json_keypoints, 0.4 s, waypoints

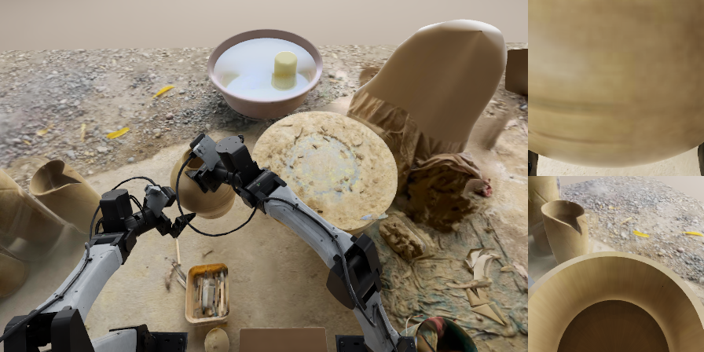R 433 178 249, 46 79 -41, 86 -50 1, 73. L 363 241 138, 63 -60 -49, -69 -72 0, 98. Camera 28 -9 892, 50 1 -87, 2 -100 0
{"right": {"points": [378.1, 83.2, 298.0, 393.3, 201.0, 248.6, 473.5, 154.3, 249.0]}, "left": {"points": [287.4, 313.3, 196.3, 322.3, 198.4, 137.4, 404.1, 283.8, 137.9]}}

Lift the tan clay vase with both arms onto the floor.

{"right": {"points": [345.8, 140.5, 254.3, 373.9, 253.7, 215.7, 420.4, 230.0, 215.4]}, "left": {"points": [302.8, 351.1, 120.0, 346.3, 236.4, 66.8, 428.1, 319.8, 85.0]}}
